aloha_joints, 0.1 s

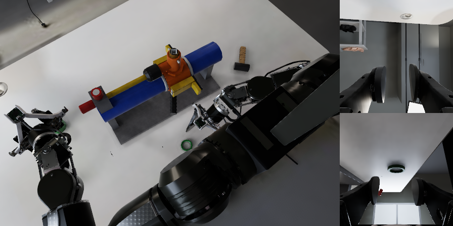R joints 15 36 -70 100 17 28 -21, 134 3 44, -2 77 -63, -100 -3 0, 61. L joints -17 -65 21 96 -63 25 26, 398 382 246, 89 18 -42, -20 98 0, 32. Camera -6 206 852, 30 -21 -93, -58 -82 0
[-0.301, -1.135, 0.370, 1.679, -1.097, 0.436, 0.456, 0.38, 0.268, 0.628, -1.219, 1.751, 0.297, 0.484, -0.367, 0.73]

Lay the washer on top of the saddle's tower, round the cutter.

[-0.301, -1.135, 0.370, 1.679, -1.097, 0.435, 0.456, 0.40, 0.270, 0.584, -1.232, 1.704, 0.287, 0.478, -0.365, 0.74]
